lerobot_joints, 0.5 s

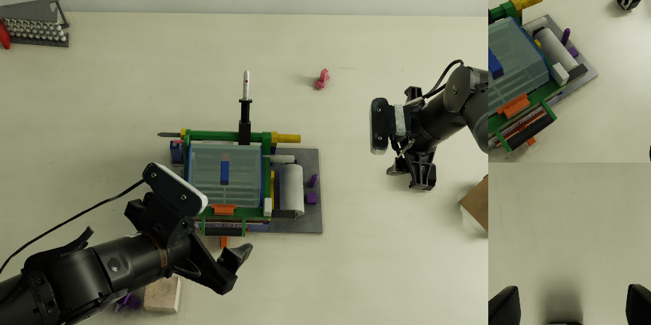R joints 0 106 -75 11 60 -94, 368 -274 107, 9 16 -98, 99 -6 8, 65. L joints -61 69 -47 9 27 -30, 192 19 226, 46 -56 -69, -62 -76 20, 99. Camera 3 2 849, 42 -3 -91, 0 -100 4
{"right_j1.pos": -0.3, "right_j2.pos": 105.7, "right_j3.pos": -75.1, "right_j4.pos": 11.4, "right_j5.pos": 59.8, "right_j6.pos": -94.2, "right_grip.pos": 65, "left_j1.pos": -60.6, "left_j2.pos": 68.8, "left_j3.pos": -47.0, "left_j4.pos": 9.4, "left_j5.pos": 26.8, "left_j6.pos": -29.6, "left_grip.pos": 99}

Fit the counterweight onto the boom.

{"right_j1.pos": -4.6, "right_j2.pos": 109.3, "right_j3.pos": -77.7, "right_j4.pos": 3.4, "right_j5.pos": 62.4, "right_j6.pos": -92.2, "right_grip.pos": 66, "left_j1.pos": -60.6, "left_j2.pos": 68.8, "left_j3.pos": -47.0, "left_j4.pos": 9.4, "left_j5.pos": 26.8, "left_j6.pos": -29.6, "left_grip.pos": 100}
